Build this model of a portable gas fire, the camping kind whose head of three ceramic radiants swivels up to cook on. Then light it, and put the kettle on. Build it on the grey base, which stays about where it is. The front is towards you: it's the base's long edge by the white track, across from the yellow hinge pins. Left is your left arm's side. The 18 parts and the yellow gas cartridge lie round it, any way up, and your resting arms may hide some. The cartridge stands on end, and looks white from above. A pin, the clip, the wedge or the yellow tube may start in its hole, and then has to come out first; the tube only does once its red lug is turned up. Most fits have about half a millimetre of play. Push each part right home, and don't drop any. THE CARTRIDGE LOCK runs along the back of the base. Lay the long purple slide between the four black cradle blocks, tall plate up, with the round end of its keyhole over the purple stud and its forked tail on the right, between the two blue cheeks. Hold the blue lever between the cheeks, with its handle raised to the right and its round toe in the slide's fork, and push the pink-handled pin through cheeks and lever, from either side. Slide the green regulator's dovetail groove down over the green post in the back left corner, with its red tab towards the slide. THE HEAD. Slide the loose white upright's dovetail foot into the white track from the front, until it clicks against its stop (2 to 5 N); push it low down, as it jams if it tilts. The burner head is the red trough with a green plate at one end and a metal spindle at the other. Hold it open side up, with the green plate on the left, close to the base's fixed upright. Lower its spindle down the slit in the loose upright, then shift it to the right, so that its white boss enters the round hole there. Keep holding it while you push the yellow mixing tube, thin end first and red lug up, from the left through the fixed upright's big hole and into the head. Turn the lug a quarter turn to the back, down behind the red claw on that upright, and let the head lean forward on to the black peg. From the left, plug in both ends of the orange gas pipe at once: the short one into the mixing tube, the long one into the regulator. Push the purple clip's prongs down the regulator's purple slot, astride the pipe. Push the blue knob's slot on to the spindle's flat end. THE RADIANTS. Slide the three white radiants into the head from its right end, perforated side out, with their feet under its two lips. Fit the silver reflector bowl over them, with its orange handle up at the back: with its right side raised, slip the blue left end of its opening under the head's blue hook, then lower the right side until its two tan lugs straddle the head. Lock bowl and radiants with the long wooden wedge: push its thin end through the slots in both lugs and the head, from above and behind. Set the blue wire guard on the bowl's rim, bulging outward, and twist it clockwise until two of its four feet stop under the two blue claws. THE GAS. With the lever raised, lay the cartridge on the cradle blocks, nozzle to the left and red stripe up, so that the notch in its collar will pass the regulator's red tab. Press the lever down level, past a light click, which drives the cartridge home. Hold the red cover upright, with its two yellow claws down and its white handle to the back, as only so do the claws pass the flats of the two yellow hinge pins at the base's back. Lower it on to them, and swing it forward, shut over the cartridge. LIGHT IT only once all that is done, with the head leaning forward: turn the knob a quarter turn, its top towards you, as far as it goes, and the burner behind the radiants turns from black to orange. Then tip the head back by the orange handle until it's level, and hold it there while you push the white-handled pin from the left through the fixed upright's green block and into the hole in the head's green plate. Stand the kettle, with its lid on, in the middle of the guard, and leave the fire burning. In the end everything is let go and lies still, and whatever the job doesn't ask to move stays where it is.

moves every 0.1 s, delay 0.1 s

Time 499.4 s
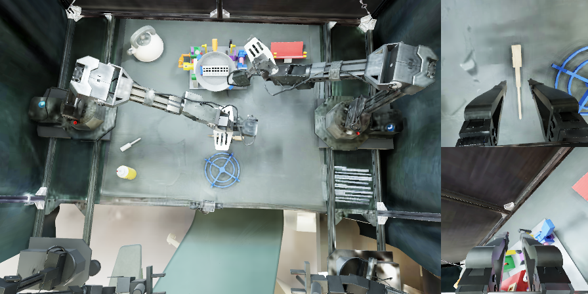C580 R526720381471554579557576469015 L509752306525597498491500400030

L502510497500500500492
L502509497500500500495
L501507497
L501505497
L500504498
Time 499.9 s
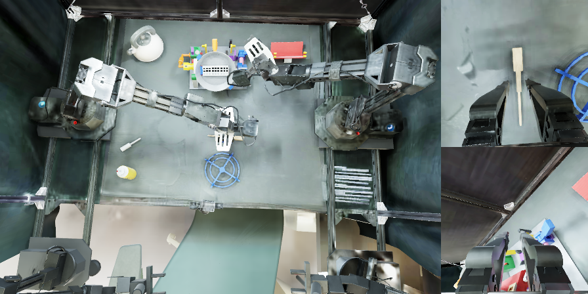C580 R526720381471554579557576469015 L510755306525597498492500400023

L500503498
L499503497
L499503497
L499502498
L499502498
L499502498
L499501498
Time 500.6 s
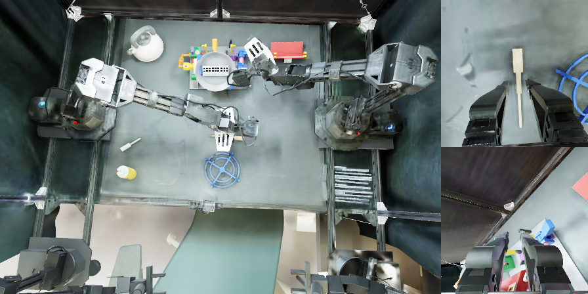C580 R526720381471554579557576469015 L510755306526597498492500400023

hold
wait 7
L500500500500500500478
L499501500500500500478
L500500500500500500490
L500500500500500500495
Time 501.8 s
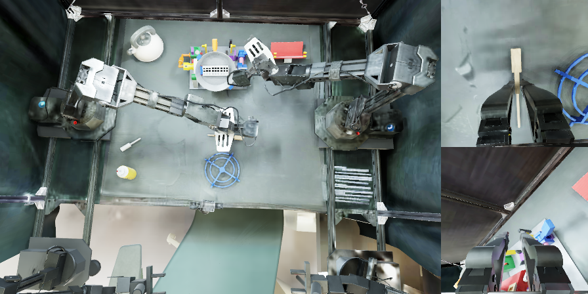C580 R526720381471554579557576469015 L510755306525597498492500400006

L500500500500500500495
L500500500500500500495
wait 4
R500500500499501501500
R499500499498503503500
R500500499496506506500
R499498499494509509500
R498497498492511512500
R497496497491513514500
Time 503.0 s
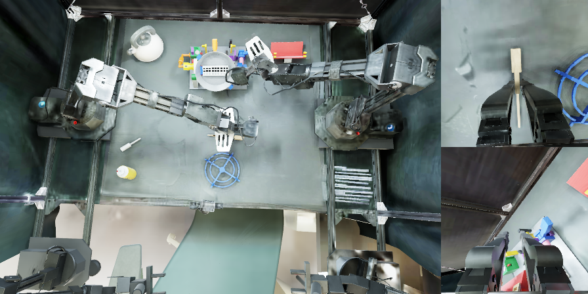C580 R527720381474556578548578460015 L510755306525597498492500400006

R497495496490514515500
R496495495490514515500
R495493494490513516500
R493490493490513517500
R492488492490513517500
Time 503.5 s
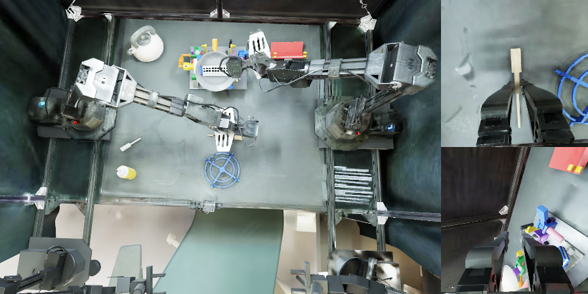C580 R526719380477562575520579441015 L510755306525597498492500400006

R492487491490513517500
R491486490490512517517 L500500500499499499495
R490485489490512517517 L500500500497497499495
R489485488490512517510 L499498501494494497495
R489483487490511518500 L498497502491491496495
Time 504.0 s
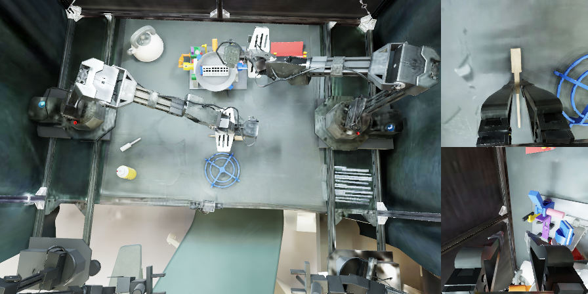C580 R524716377477567571487570429031 L511755305527596497493498400006

R489483486490511518500 L497494503488488495495
R489482486489511517500 L496491503487486494495
R488482486489511517500 L496487506486485493495
R488481486489511517500 L497482509486485493495
R488481486488511517500 L498478512486485492495
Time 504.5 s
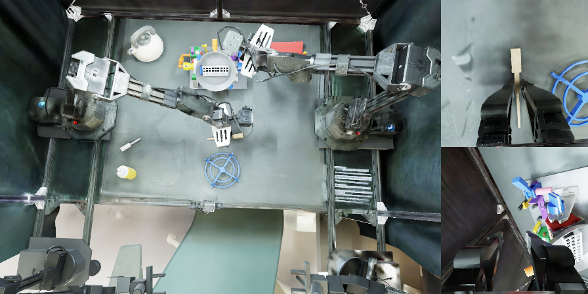C580 R521711373474572565457551426032 L509754306535593485511480403006

R488481485488511517500 L497476513487485492495
R488480485488511517500 L496475514487485492495
R488480485488511516500 L496474514487485492495
R487479484488510516500 L495473516487485492495
R488480485488510516500 L495471517486485492495
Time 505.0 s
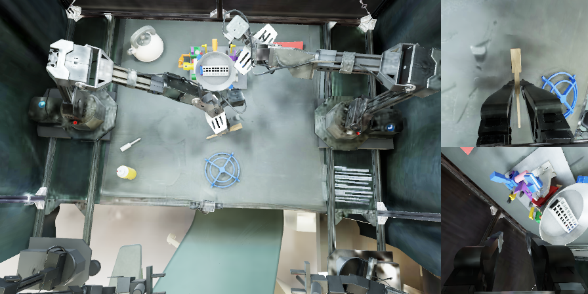C580 R518706368469576557433525430032 L508745310548584476529459413006

R488480484487510515500 L494470518486485492495
R488479485487510515500 L493470518486485493495
R488479485487510515500 L493469519487485493495
R488478486487510515500 L493469519487485493495
R489480487487510513500 L493469520487485493495
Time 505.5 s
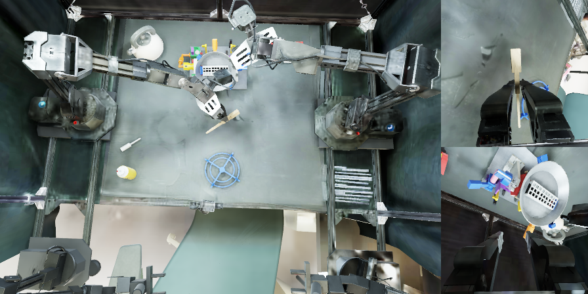C580 R514700363462579548419497442032 L506732317562573472541439432006

R490479488486511513500 L492469520487486493495
R491480489486511513500 L491469520487486493495
R490480488486511513500 L491470520487485493495
R491479490485511513500 L491469521488486493495
R491479490485511512500 L491468521488487494495
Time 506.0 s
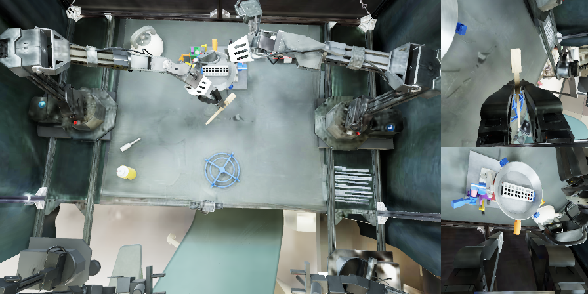C580 R510695357456581538413470461032 L504718324575561473547423456006

R492480492485511511500 L490467523491490496495
R493482492486510510500 L490466523494493497495
R494485495490508508500 L491473519497496498495
R495486495490507508500 L493471519
R495486495490507508500 L494467520
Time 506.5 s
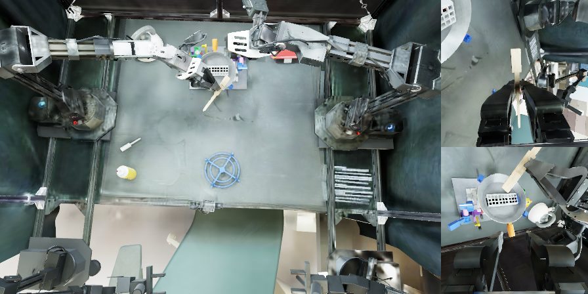C580 R508690353451582528413453484032 L500705332580554476548417472006

R495486496491507507500 L494467521
R496488498494504505500 L496477516
R496488498494504505500 L498481513
R496490498493505505500 L498481511
R496490498494505505500 L498480512
